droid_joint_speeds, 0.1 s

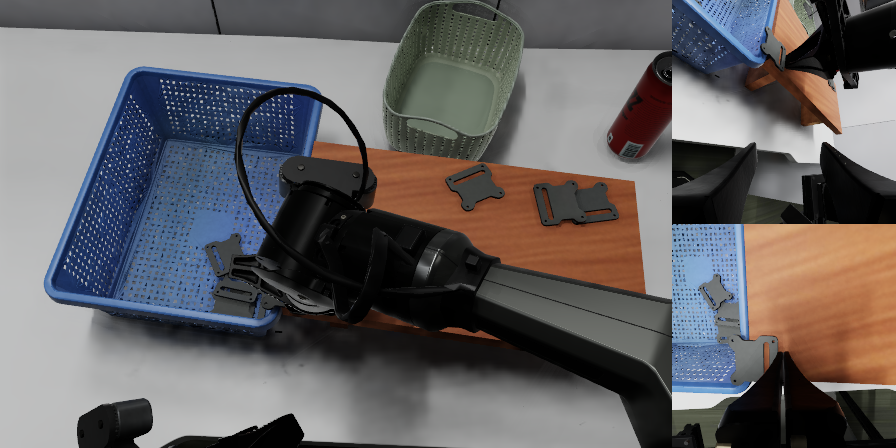R joints 61 112 -88 -15 62 73, 234 39 132, 27 3 -96, -8 -100 -5, 0. L joints -110 74 -8 -88 -58 -32, 93 71 148, 65 -61 -45, 2 -58 81, 57. Camera -2 11 691, 48 2 -88, 5 -100 0

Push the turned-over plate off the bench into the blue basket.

[0.02, 0.33, -0.57, 0.05, 0.20, -0.10, 1.00, -0.04, 0.09, -0.02, 0.00, -0.03, -0.93, 0.42]
